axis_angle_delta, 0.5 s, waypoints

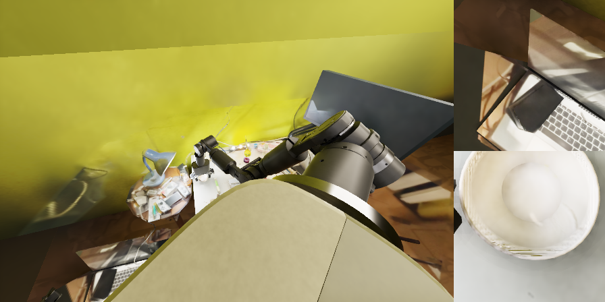R 595 -373 30, 18 -10 -98, -49 -87 1, 71. L 596 409 98, 74 1 -68, 1 -100 0, 78. Base. Head -49 46. Camera 98 -46 876, 46 -52 -72, -75 -67 0

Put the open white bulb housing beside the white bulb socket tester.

right position: -3.0 -3.6 6.1; rotation: 0.60 0.16 -0.78 3.7; gripper: 7.8
left position: 0.0 0.0 0.0; rotation: 0.13 -0.16 -0.98 0.1
base: 0.0 0.0 0.1
